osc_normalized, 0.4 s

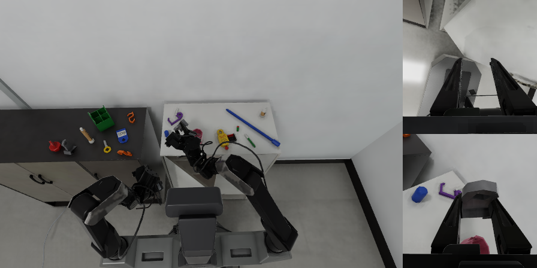R 446 65 146, 92 37 -10, 34 -66 67, 34. L 247 179 -24, 50 -20 -84, 24 -91 35, 36. Camera -81 -7 958, 52 -3 -86, -4 -100 1

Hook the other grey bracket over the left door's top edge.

[-0.250, 0.150, -0.196, -0.156, -0.019, -0.013, 1.00, 0.093, 0.256, 0.074, -0.131, 0.105, 0.410, 0.32]
